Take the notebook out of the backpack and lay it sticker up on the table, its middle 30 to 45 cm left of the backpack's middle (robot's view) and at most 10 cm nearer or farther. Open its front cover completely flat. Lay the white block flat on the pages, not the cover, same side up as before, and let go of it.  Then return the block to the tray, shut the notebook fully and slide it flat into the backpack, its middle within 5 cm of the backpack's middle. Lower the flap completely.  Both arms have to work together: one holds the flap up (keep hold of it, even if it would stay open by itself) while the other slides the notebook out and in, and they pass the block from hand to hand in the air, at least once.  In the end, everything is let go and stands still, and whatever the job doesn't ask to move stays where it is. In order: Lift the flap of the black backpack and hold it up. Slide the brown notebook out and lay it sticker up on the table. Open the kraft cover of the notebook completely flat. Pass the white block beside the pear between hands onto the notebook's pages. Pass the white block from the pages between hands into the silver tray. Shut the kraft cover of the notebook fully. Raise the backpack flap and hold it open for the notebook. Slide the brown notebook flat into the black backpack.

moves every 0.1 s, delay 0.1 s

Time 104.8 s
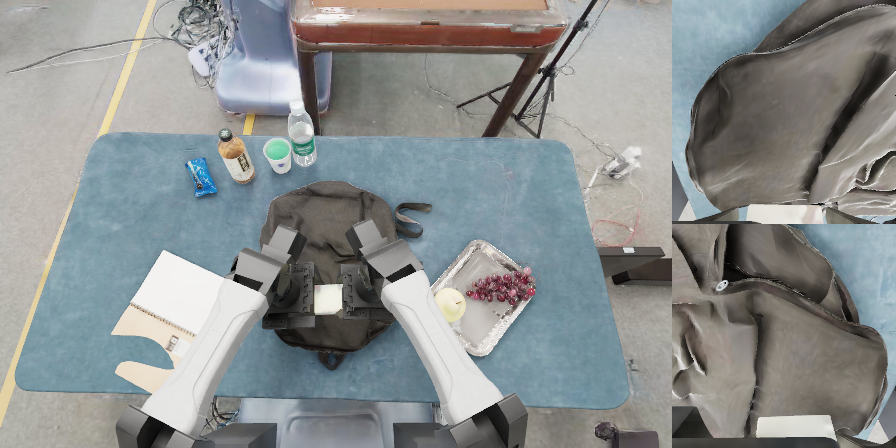C566 R500686285481598497504498400055 L490686285520598499497502600075

hold
hold
hold
hold
L500500501500500500466
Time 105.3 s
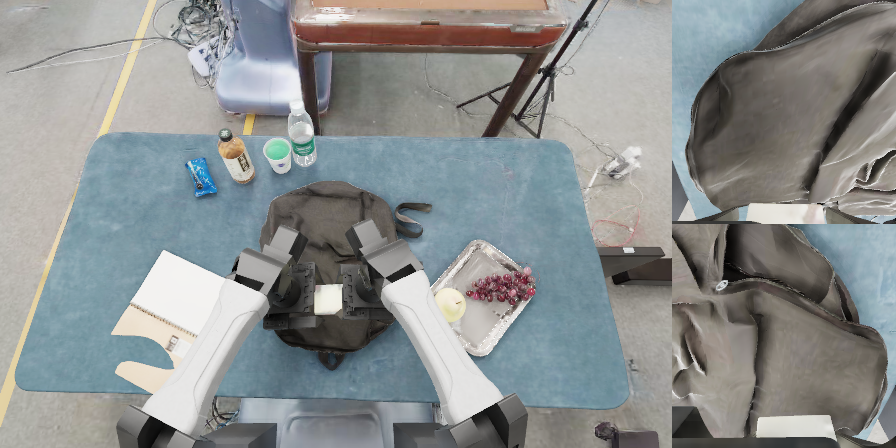C566 R500686285481598497504498400055 L490686285520598498497502600075

L500500501500500500466
L499500500500500500480
L499500500500499500486
L499500500500499500486
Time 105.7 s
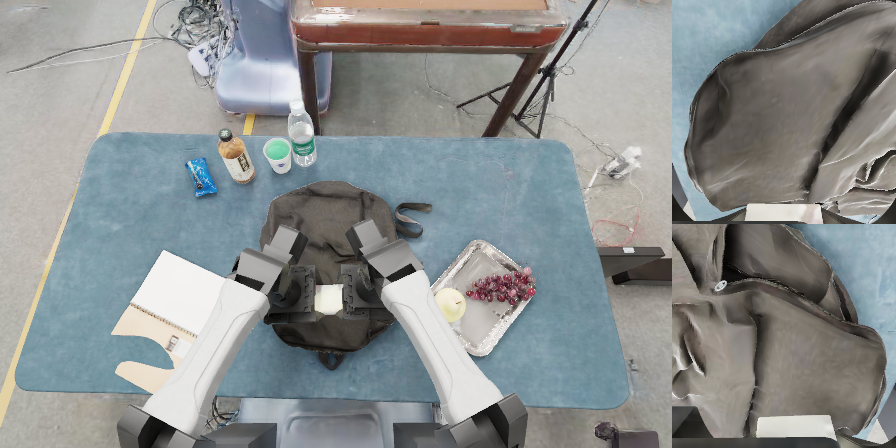C566 R500686285481598497504497400055 L491686285520598499497502600055

L499500500500500500486
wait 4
R500500500501500500519
R500500500501500500519
R500501500501500500516
hold
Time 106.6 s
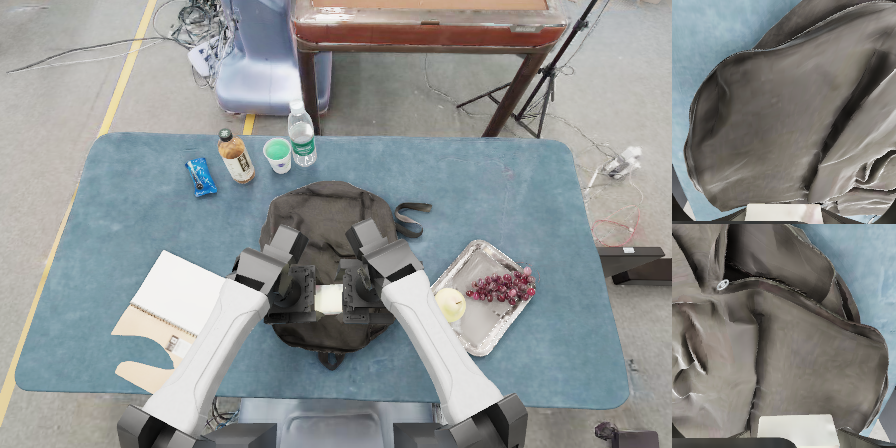C566 R500686286480598498504498400075 L491686285520598499497502600055

R501501498
R502501498
R502501498
R502501498
R501500498
